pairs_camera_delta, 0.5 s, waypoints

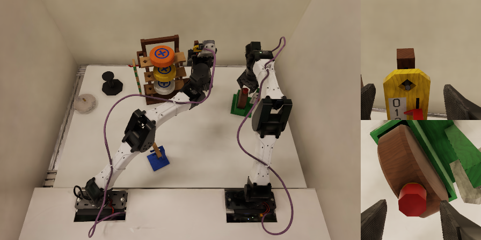R 321 -152 1044, 27 21 94, 71 62 -34, 45. L 77 -297 922, -9 -95 30, 100 -8 5, 60. Camera 964, 1 -50 -86

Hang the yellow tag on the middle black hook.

R: grip=-1 | L: position x=-1 y=+0 z=+19 rotation rx=-0.7 ry=-1.2 rz=-0.6 grip=+1
